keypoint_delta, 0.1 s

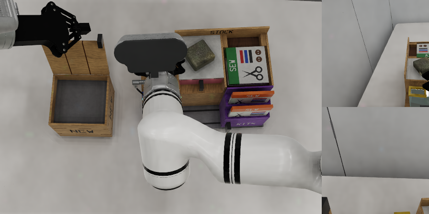R -4 735 317, -3 71 71, 100 0 4, 23. L -135 671 338, 73 60 33, 27 18 -94, 0. Camera 905, 0 96 28, 100 0 0

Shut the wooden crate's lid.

R502498501496501500505501500 L500501500501500500501500500
